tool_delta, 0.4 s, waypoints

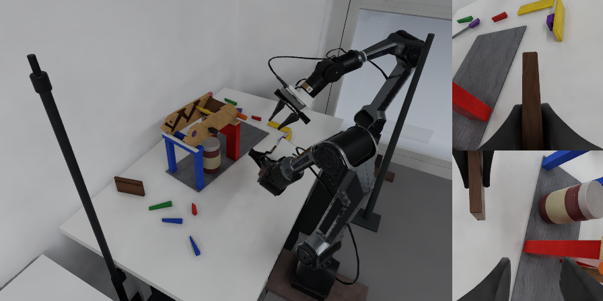R 165 578 861, -67 72 -20, -73 -59 33, 33. L 138 656 771, 8 44 89, 85 44 -29, 10. Camera 775, 0 63 78, 100 0 0

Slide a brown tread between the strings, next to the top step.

R543463497522510505499 L498501500500499499490
